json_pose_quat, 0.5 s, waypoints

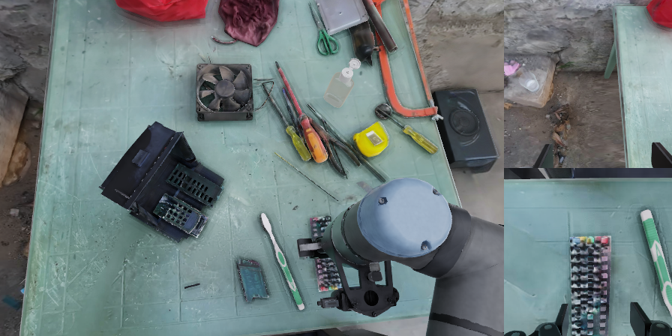R 272 -188 52, 0 0 -100, 1 100 0, 59. L 371 476 421, 48 -2 -88, -1 -100 2, 87. Camera 218 -12 692, 33 -9 -94, -11 -99 5
{"right": {"position": [0.272, -0.188, 0.052], "rotation": [0.002, 0.006, 1.000, -0.002], "gripper": 0.059}, "left": {"position": [0.371, 0.476, 0.421], "rotation": [0.009, 0.969, -0.005, 0.246], "gripper": 0.087}}

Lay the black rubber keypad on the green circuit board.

{"right": {"position": [0.273, -0.196, 0.015], "rotation": [-0.002, 0.012, 1.000, -0.001]}}
